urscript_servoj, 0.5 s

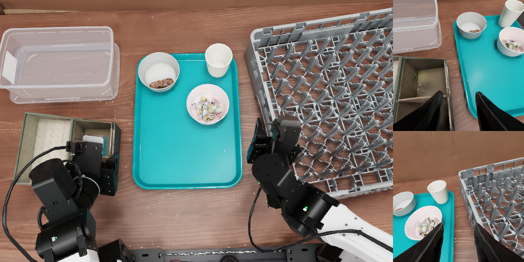R joints 47 66 26 7 44 31, 301 -102 189, 94 -1 -34, -5 -99 -13, 38. L joints 20 39 31 -36 24 21, 240 267 182, 75 -16 -65, -18 -98 3, 41. Camera 61 61 906, 30 0 -95, -3 -100 -1
servoj([0.8232, 1.1442, 0.4620, 0.1239, 0.7686, 0.5355]) # right
rq_move(151) # right
servoj([0.3573, 0.6868, 0.5384, -0.6366, 0.4237, 0.3609]) # left
rq_move(143) # left

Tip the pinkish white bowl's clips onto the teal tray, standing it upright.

servoj([0.9021, 1.4833, 0.8703, -0.1790, 0.8274, 0.6818]) # right
servoj([0.3588, 0.9531, 0.8166, -0.8614, 0.3343, 0.5184]) # left
rq_move(146) # left
